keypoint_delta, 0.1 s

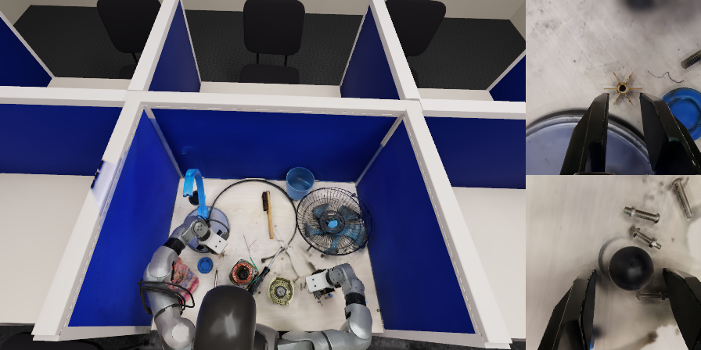R 206 1046 123, -41 91 -11, -24 1 97, 47. L -152 999 240, 38 88 -28, -58 -2 -82, 23. Camera 1059, 1 87 49, 100 -1 0

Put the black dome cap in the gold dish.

R500500500501500496499500504 L500500500497500496503501503
